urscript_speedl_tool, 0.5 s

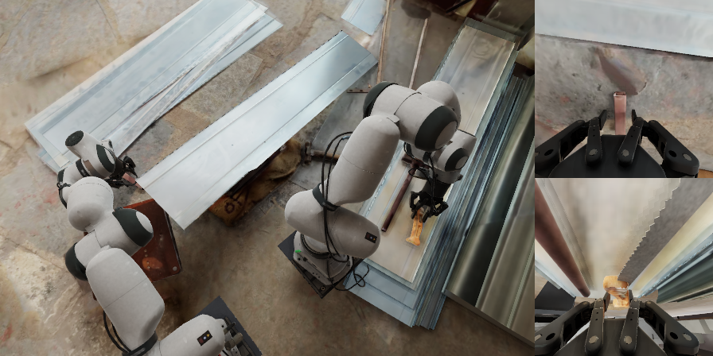R 580 1209 260, -23 72 -66, 94 0 -33, 41. L -595 1313 450, 14 99 -8, 50 -1 87, 56. Camera 1343, 0 94 33, 100 0 0

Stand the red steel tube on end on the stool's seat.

speedl(in_tool([0.010, 0.000, 0.009, 0.00, 0.00, 0.00]), a=5) # right
rq_move(252) # right
speedl(in_tool([-0.001, -0.001, 0.027, 0.00, 0.00, 0.00]), a=5) # left
rq_move(95) # left
